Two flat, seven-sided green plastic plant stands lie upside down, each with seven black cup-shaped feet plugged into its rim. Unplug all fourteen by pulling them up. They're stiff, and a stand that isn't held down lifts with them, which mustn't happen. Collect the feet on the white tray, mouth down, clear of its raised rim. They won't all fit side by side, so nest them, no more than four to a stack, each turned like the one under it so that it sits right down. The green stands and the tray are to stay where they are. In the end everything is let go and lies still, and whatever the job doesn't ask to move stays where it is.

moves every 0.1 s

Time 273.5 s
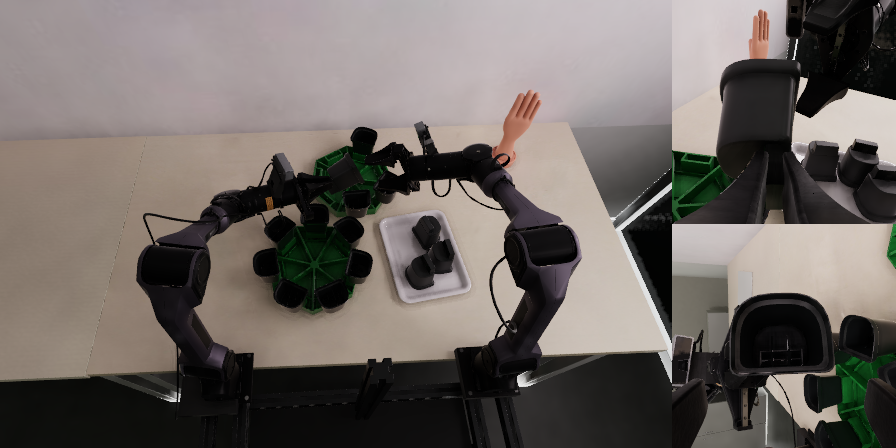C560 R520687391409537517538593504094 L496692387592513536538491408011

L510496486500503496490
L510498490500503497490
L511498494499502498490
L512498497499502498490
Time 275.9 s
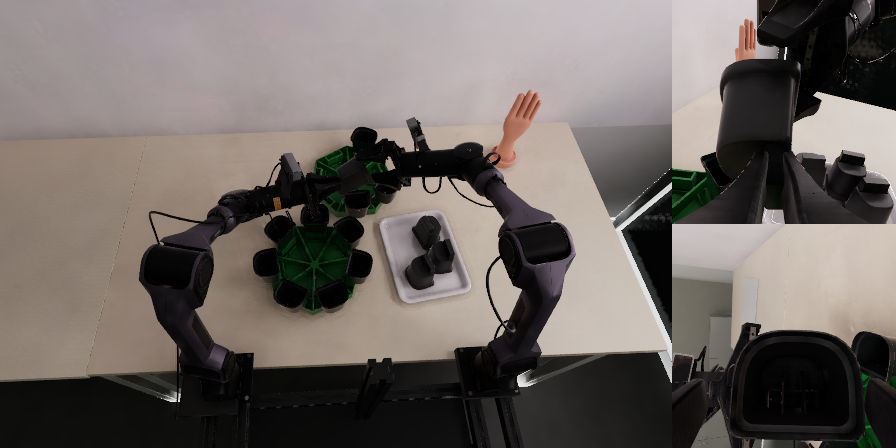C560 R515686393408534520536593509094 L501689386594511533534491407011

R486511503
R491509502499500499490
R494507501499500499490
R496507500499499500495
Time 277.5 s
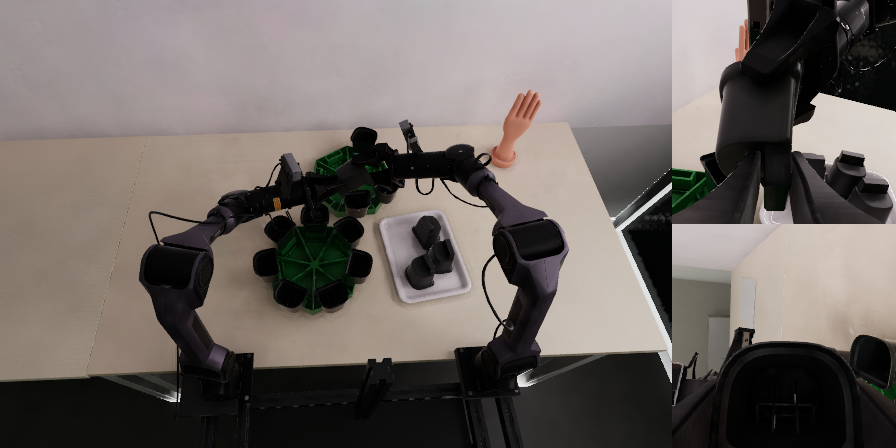C560 R512688394408535520537593508074 L501690385594511533534490407030

L500501500501500500540
L500500501501500500522
L500499501500499500508
hold
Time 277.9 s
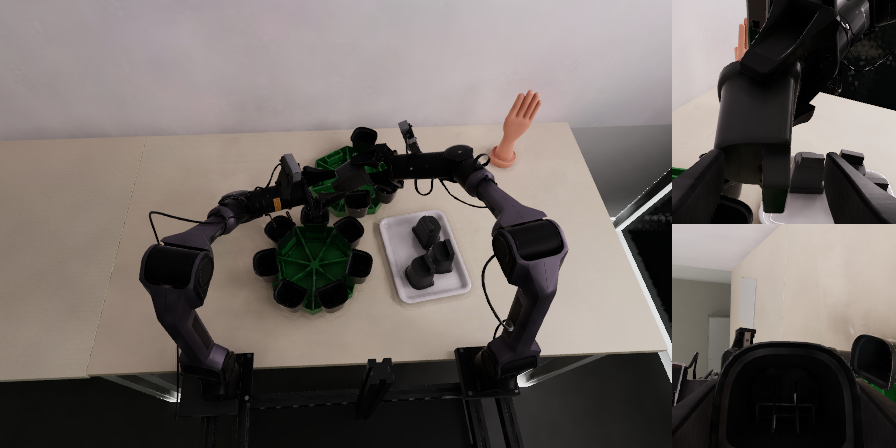C560 R511688394408535520537593508074 L501690385594511533534490407062

hold
hold
hold
L492503497
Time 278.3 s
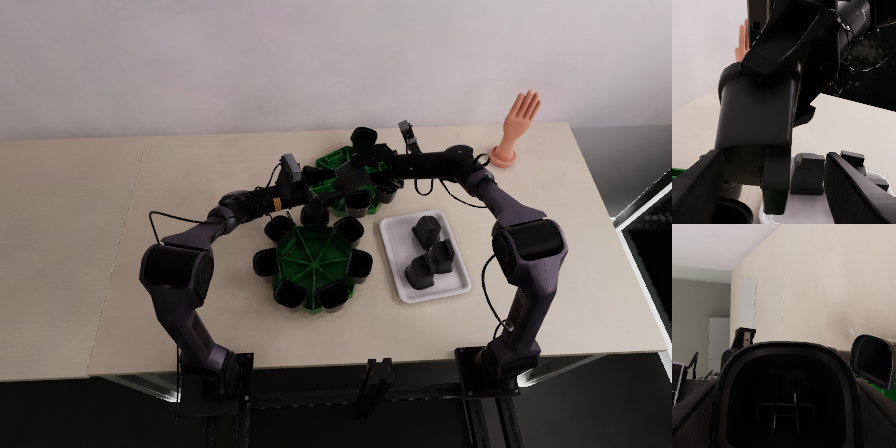C560 R511688394408535520537593508074 L501690385594511534535490407062

L484507494
L479508491496497497500
L477505491493495493500
R501499499499500501490 L487498492489493488500
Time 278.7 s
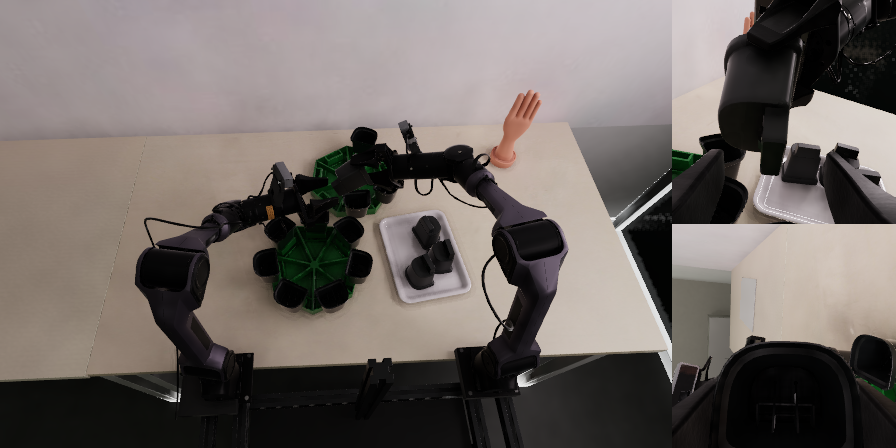C560 R511688394408535520537593508074 L496693382593510536537483409062

R501499498498500503490 L495491495487492484500
R503498498497501506490 L500486498485491482500
R505496499496503509490 L504484497484492481500
R507494501497504510490 L506484497484493481500
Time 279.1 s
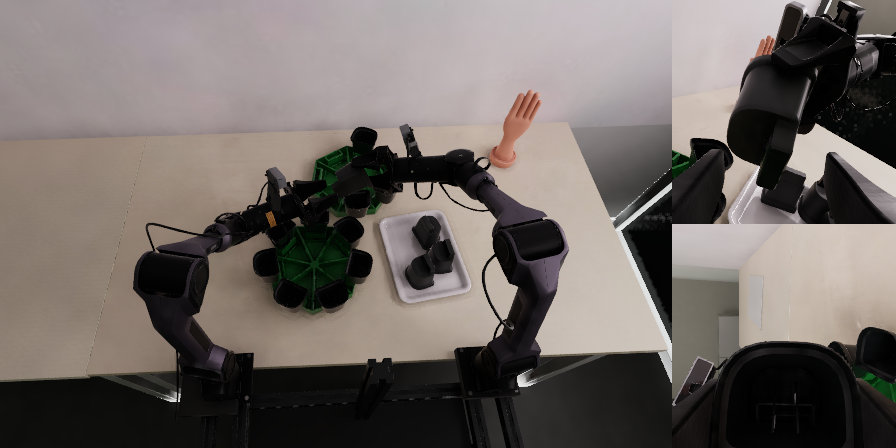C560 R512689393407530519532595504074 L496691382589500545541461418062

R508492503497504510490 L505485497484494481500
R507491503498504509490 L504487497484494481500
R506492502499503507490 L504487497484494481500
R505493502500503505490 L503488497484494481500
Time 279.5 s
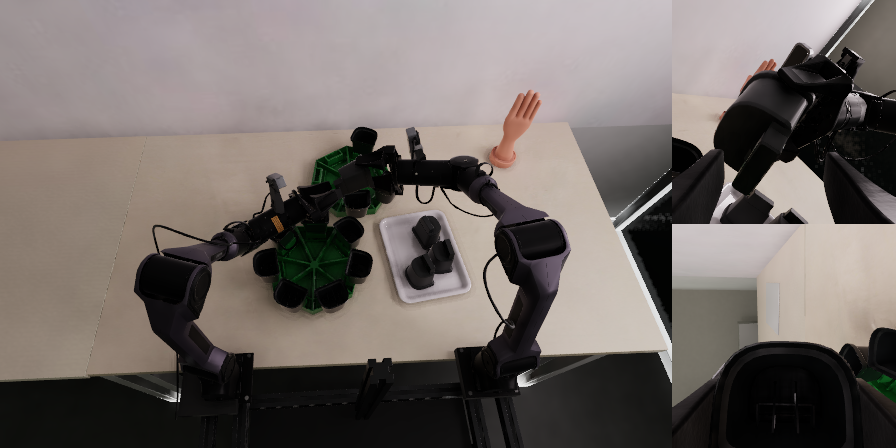C560 R513689393405524521524597500074 L499688381585492552537438431062

R505493502500502504490 L502488498484494480500
R504493502500502504490 L500490498484494480500
R504492501501502503490 L500491498484494481500
R503493501 L499492497484495481500
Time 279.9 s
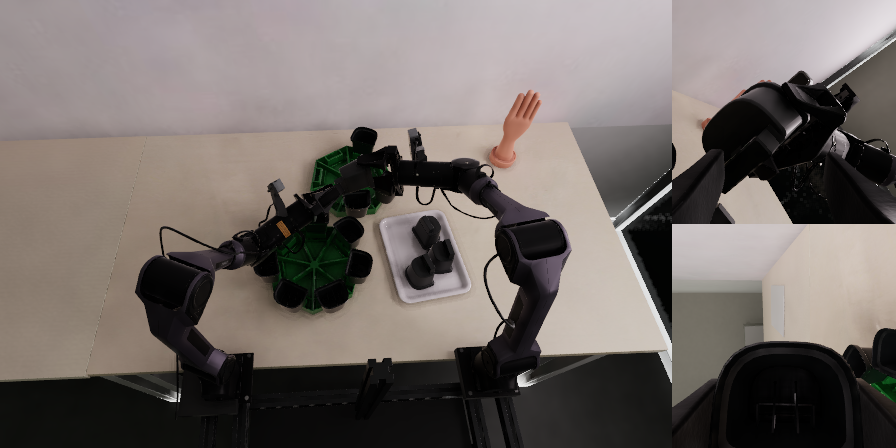C560 R513688393405522522522598500074 L500686380578487561527419447062

R503493501 L498493497484495481500
R503494502 L497495497484495481500
R502497501 L496496497484494481500
L495497498484494481500
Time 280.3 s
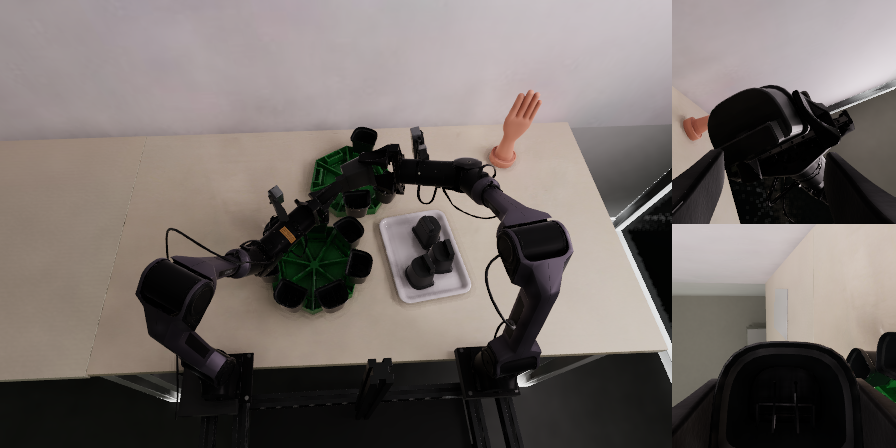C560 R514687394405520524521598500074 L499686379571484569512407466062

L494498498484494481500
L494501498484494481500
L494504498484494482500
L494506499485494484500
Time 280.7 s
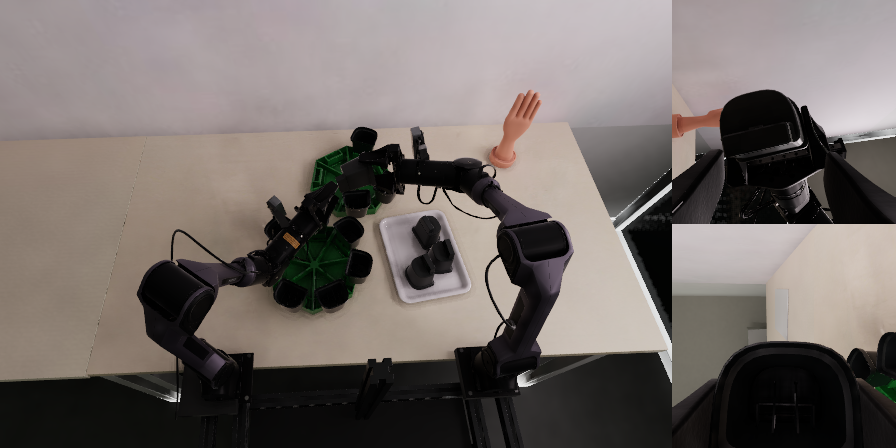C560 R514687394405520524521598500074 L498687378562485577495401485062

L495505499487495486500
L495505499488495488500
L498504502490496490500
L500504505492497491500
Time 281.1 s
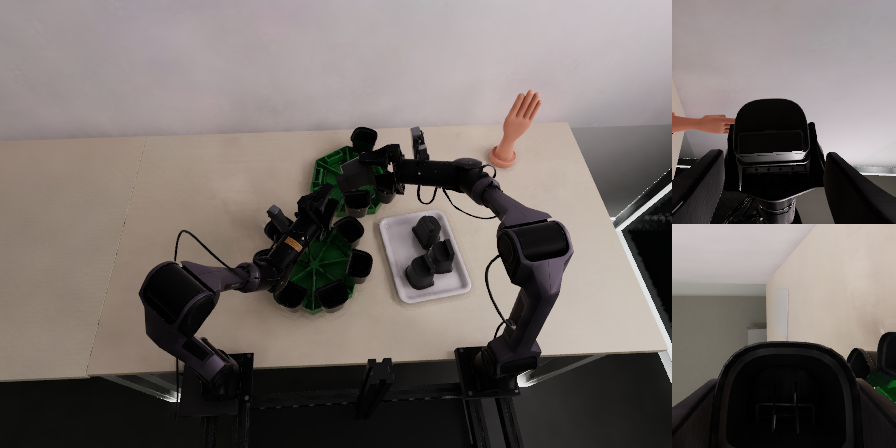C560 R514687393405520524521598500074 L497689379556488582482402498062

L500502504495498494500
L501500503498499497500
L502498502
L502498502
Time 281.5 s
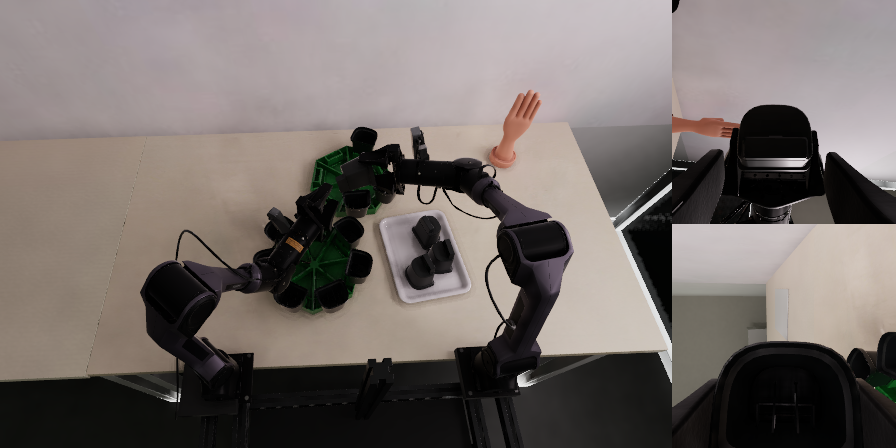C560 R514687393405520524521598500074 L497690379554489584479402501062

L503498502
L503498502
L502498502
hold
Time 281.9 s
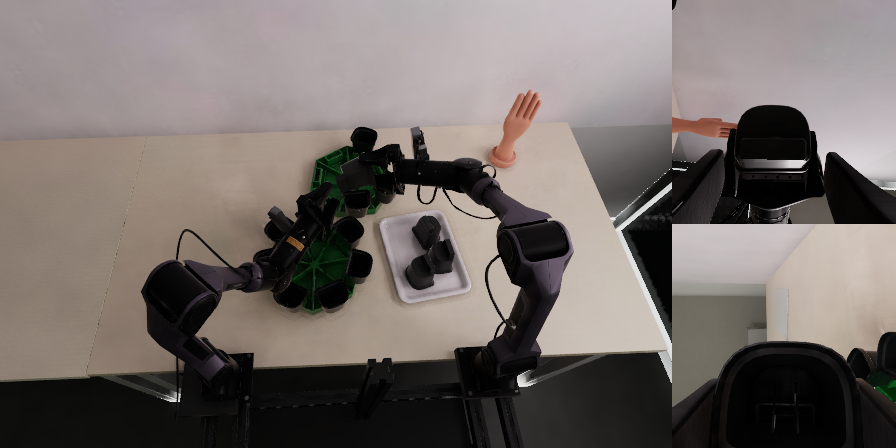C560 R514687393405520524521598500074 L497690379554489583479402500062

hold
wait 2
L502500503
L504500506499501501500
L507499510
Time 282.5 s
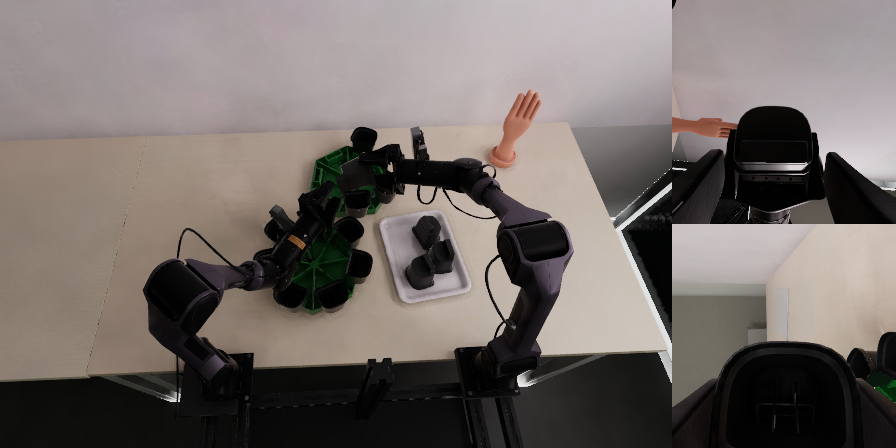C560 R514687393405520524521598500074 L498690381554489583479402501062

L509499512
L509499513
L508498514
L506499511500500501495
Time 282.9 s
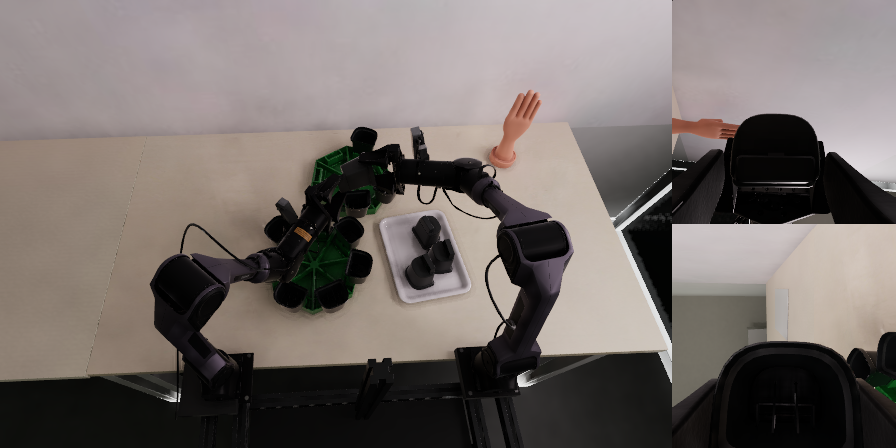C560 R514687393405520524521598500074 L501689385555490583479402502061

L503499507500500501495
L501500504500500501468
L500500502500500501470
L500500501500500501484
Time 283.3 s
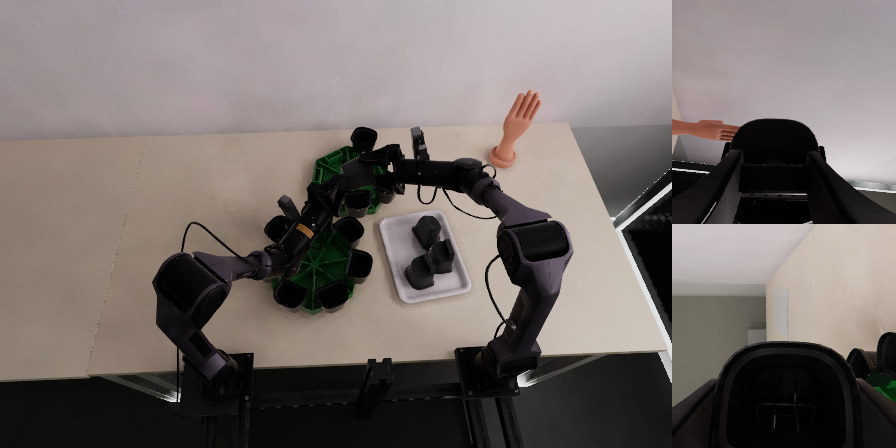C560 R514687394405520524521598500074 L502689386555490583479402502040

L499500500500500501489
L499500500500500501489
L499500500500500501489
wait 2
R499500500499500500525
R499500500499500500525
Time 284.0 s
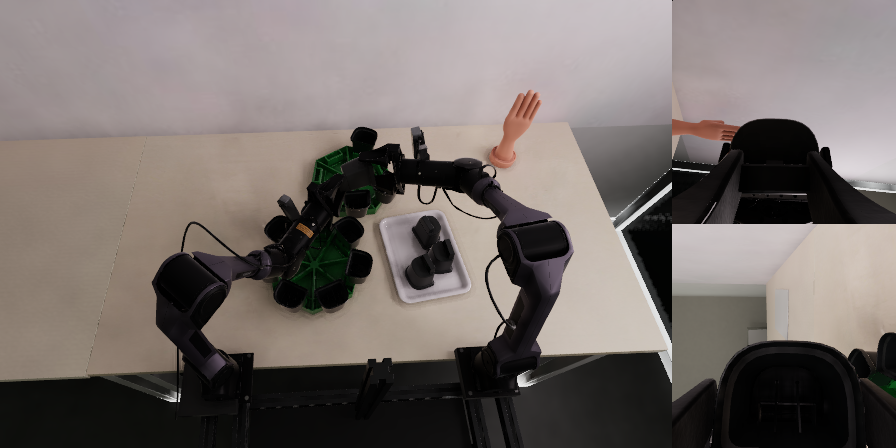C560 R514687394405520524521598500088 L502690386555491583480402503039

R500500500499500500518
L500497499
L500497499
L500497499
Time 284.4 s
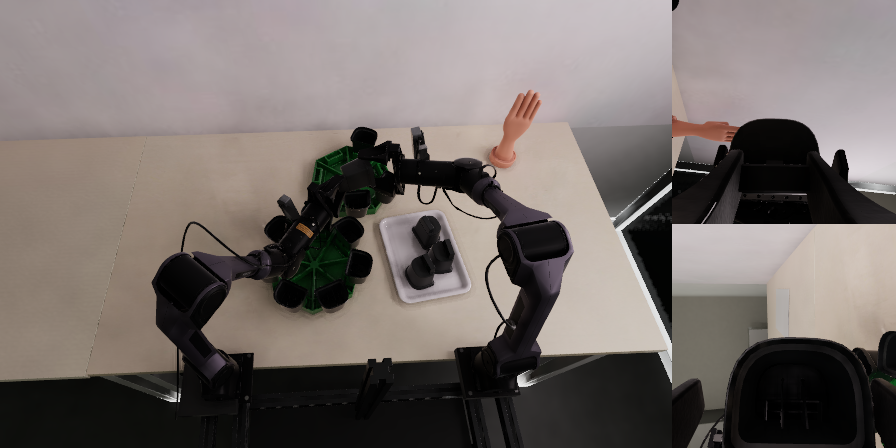C560 R514687393405520524520598500097 L502690386555492583481402503039

L500497499
R508499503 L492499496
R516497506 L484502493
R528499513502501497500 L486506494501501503490
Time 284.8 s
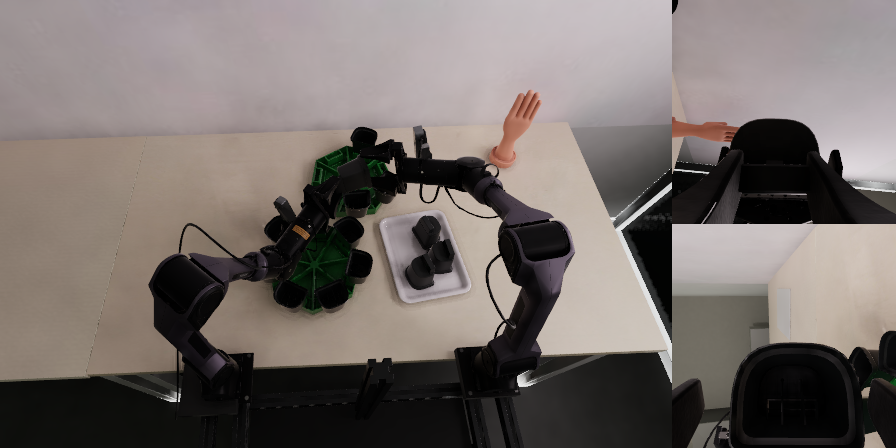C560 R517685394405520524520598500097 L499690385555491583482402502039

R537503518504501494500 L493508496501502507490
R537506519504502492500 L499507498501503509490
R534515519505500487500 L511509500501505515490
R531523518506498483500 L521512502501506519490
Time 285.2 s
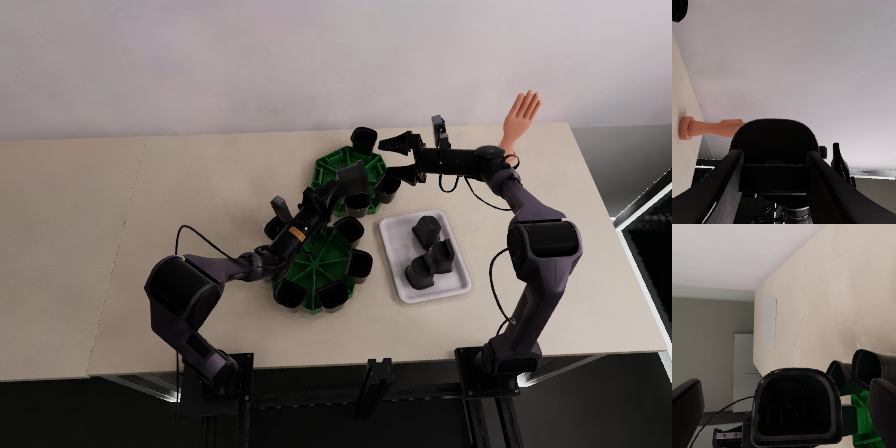C560 R528685400407527526529595507097 L499693385559496581493400501039

R526528518508497480500 L529512504502507522490
R523530518509498480500 L532511505503508523490
R519529518510498480500 L534512503504508524490
R517528519511498480500 L533513503504509524490
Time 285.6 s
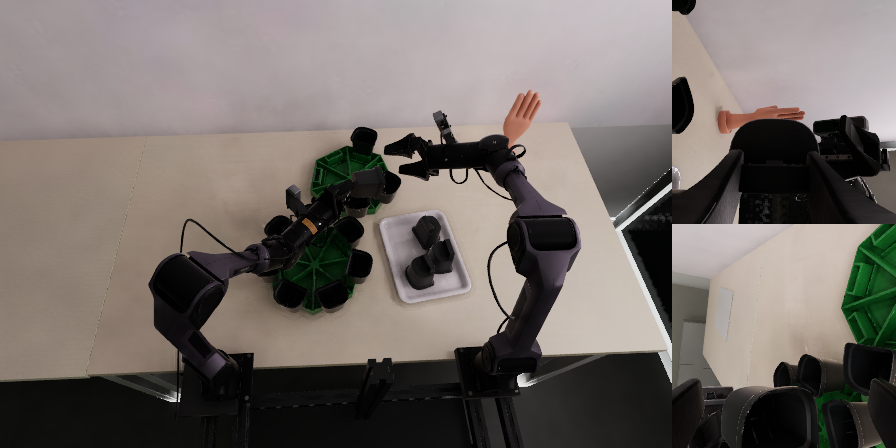C560 R533692404413542525547586517097 L508695386565508576517402496039

R515526520511498480500 L532513503504508524490
R514525519512497480500 L530513503504508524490
R511524517512496481500 L528512502505508524490
R509522515512495481500 L527512502505508524490
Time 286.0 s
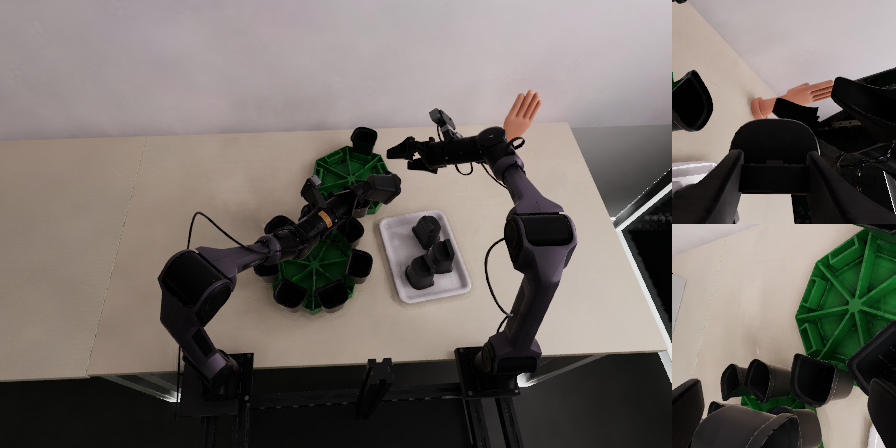C560 R538697408421555528562573530097 L517698387568520571541410487039

R506521514511494482500 L525512503505508524490
R505520513511493483500 L524511502505508524490
R505519512510493483500 L522511502505509523490
R505518512510492484500 L521510501505509523490
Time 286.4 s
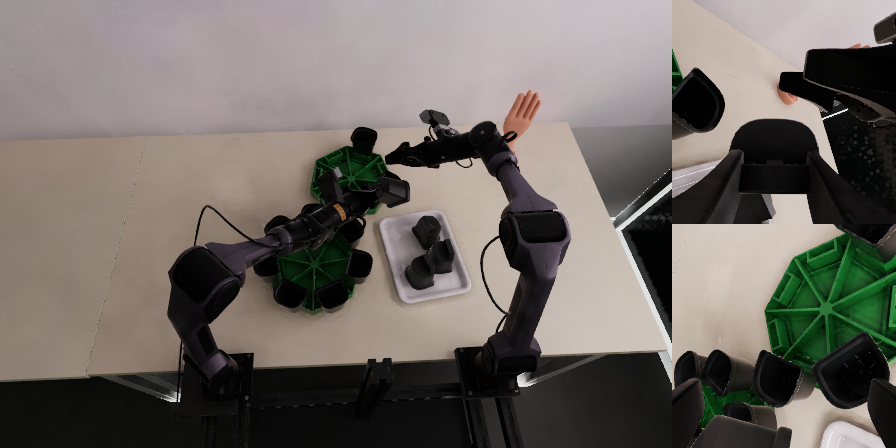C560 R538701411429565527570558542097 L524700388567533566560424477039

R505517511510492484500 L519510501505509523490
R505517511510492485500 L518510500506510523490
R504516510509492485500 L517510500505510522490
R504515510509492485500 L516510499504510522490
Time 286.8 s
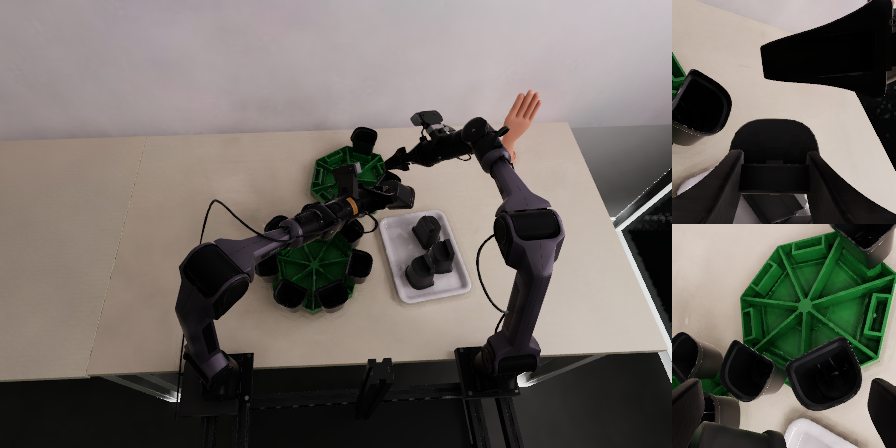C560 R539704412437573527572543554097 L529703389565544562574443464039

R504514510509492486500 L515510498504511522490
R505513510508492486500 L515510497504512522490
R505513511508492486500 L514510495504514521490
R506512511508492487500 L514510493502514520490
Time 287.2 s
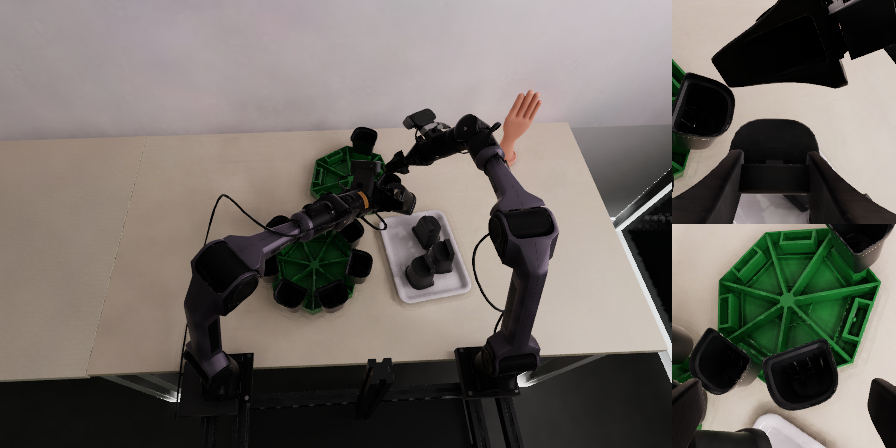C560 R540706414445579528572528564097 L533705389561556557579465450039

R506512509507492487500 L514510491501515519490
R506511509506493487500 L514510490500516518490
R506511509506493488500 L514510488500518516490
R507510509506494488500 L514510486500519515490
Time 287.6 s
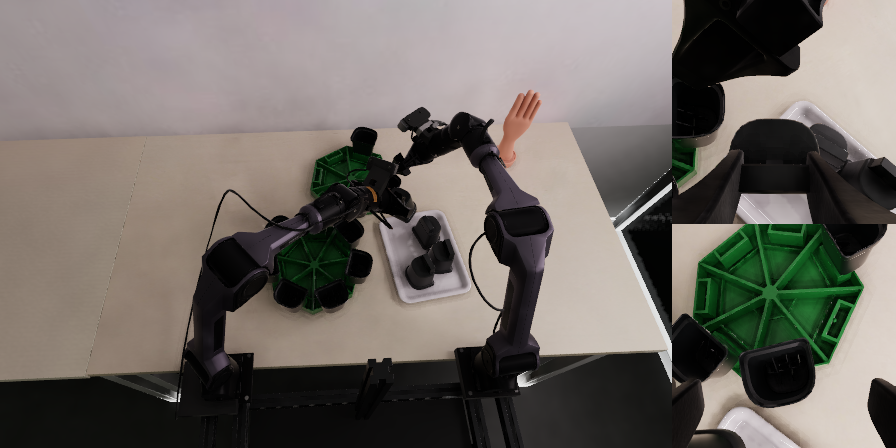C560 R542707416453583529569515571097 L536707387558566548574483435039

R508510510506494489500 L514510484500520514490
R508509510506494489500 L515510482499520513490
R508508511505495490500 L515510481499521511490
R508507511505496491500 L515510480499522510490
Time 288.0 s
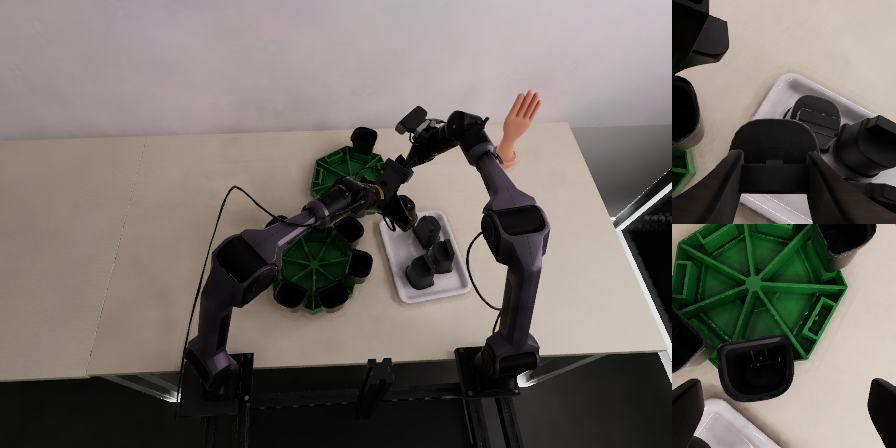C560 R544708418460586531566504575097 L539710384557574536559494419039

R507507510504497492500 L516511479499524508490
R506507508504497493500 L516511478499524507490
R505507507503498494500 L516513478499523505490
R504507506502498496500 L514514481499520504490
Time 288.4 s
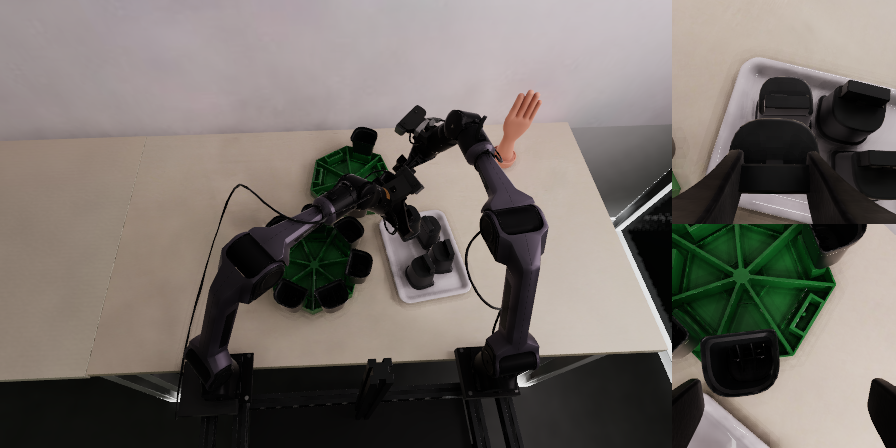C560 R545709420464587533564498577097 L543714379558578523536500407039

R503506507502499497500 L512513483498516502490
R502506506502499497500 L509509487498510501490
R502506505502499497500 L507508490497507500490
R502506505 L506507492497505500490
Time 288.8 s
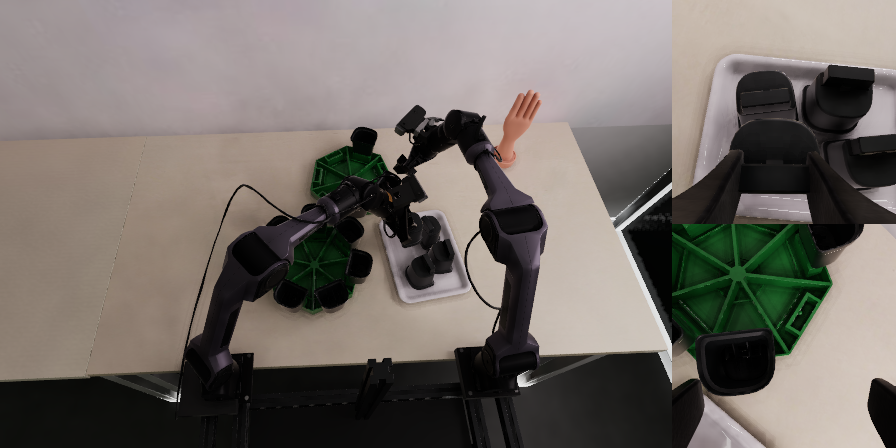C560 R546709420465588533564496577097 L545717376559579516525501403039

R502506505 L506508492497504500490
R501504505 L506509492497503500490
R501502505 L506509492497503499490
R501500503 L506509492497503499490
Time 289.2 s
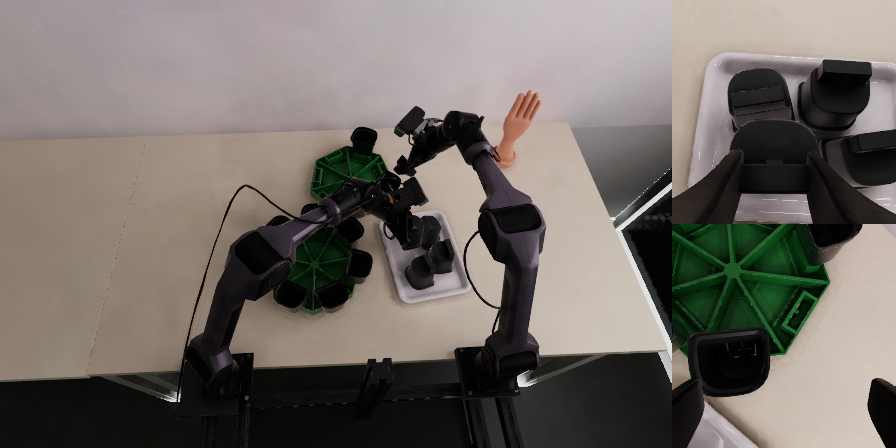C560 R546710421466588534563495577097 L546719375559579514521502402039

L505507492497503499490
L504506493497501499490
L503505494497500500490
L503504495497500500490
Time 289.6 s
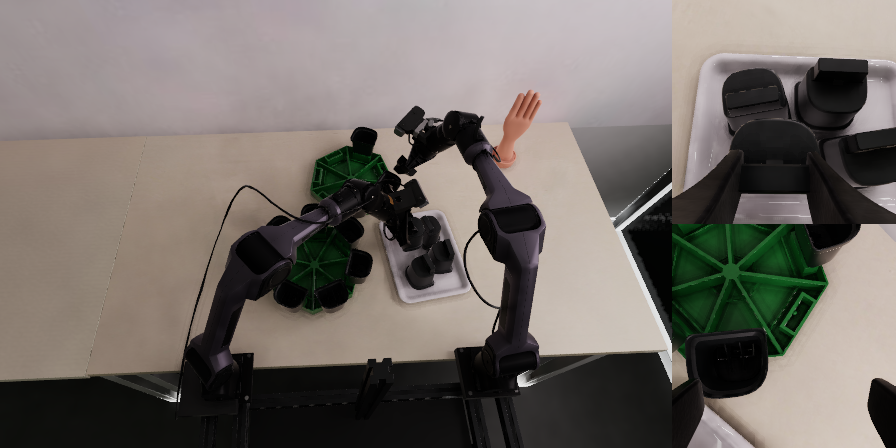C560 R546710421466588534563494577097 L546720375560579513520502402039

L503503495497500499490
L503503495
L503502495
L502502496
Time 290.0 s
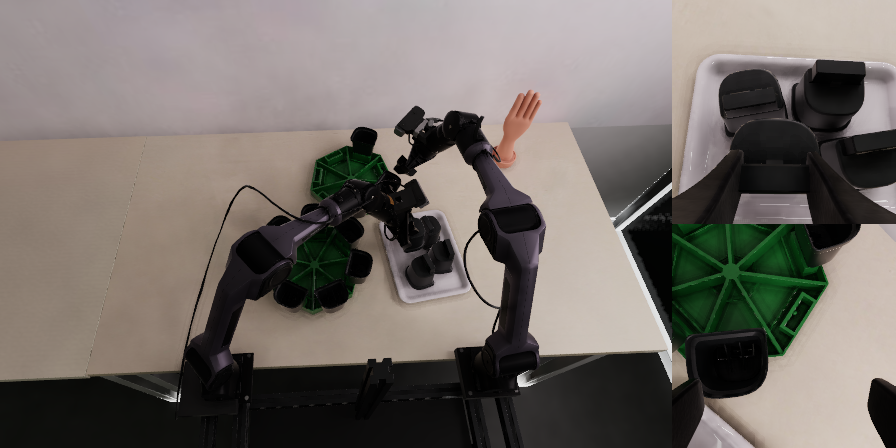C560 R546710421466588534563494577097 L547720375560579512520500402039

L501502497
L501502497
L500501498
hold
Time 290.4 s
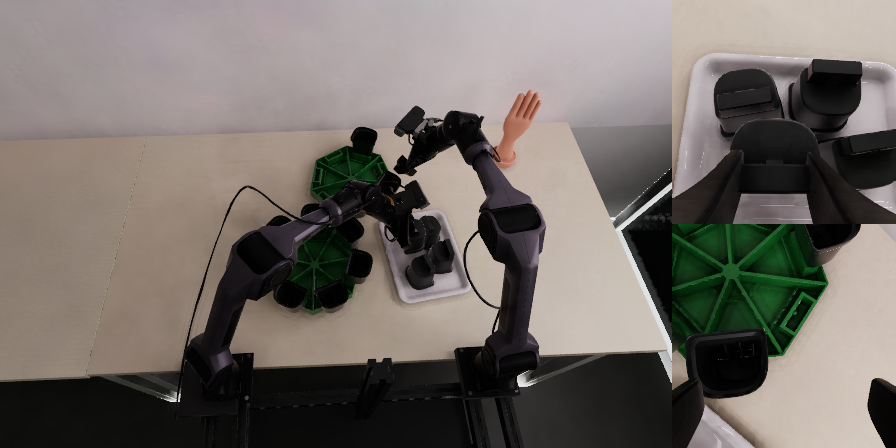C560 R546710421466588534563494577097 L547721374560579512520499402039

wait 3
L500503499500500501490
L499506499499501502490
L499513498
L499518499
